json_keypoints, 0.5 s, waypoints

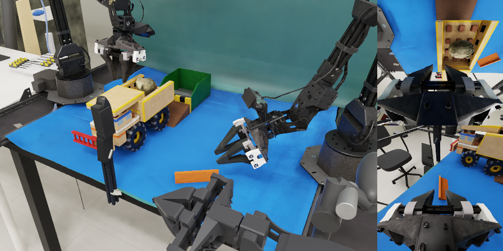R -173 -199 78, -51 73 -46, 82 57 0, 29. L -94 164 182, -13 2 -99, -1 -100 -1, 34. Camera -777 -448 546, 75 42 -51, 49 -87 0
{"right": {"points": [-111.9, -286.7, 132.7, -192.8, -212.9, 78.0, -153.0, -185.1, 78.1]}, "left": {"points": [-79.3, 161.8, 301.2, -94.6, 136.9, 181.8, -94.0, 190.6, 182.6]}}

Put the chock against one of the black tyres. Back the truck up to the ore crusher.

{"right": {"points": [-110.3, -289.6, 123.0, -189.9, -217.4, 64.6, -150.7, -189.9, 64.7]}, "left": {"points": [-79.0, 161.5, 306.1, -94.3, 134.6, 187.0, -93.8, 188.6, 187.0]}}
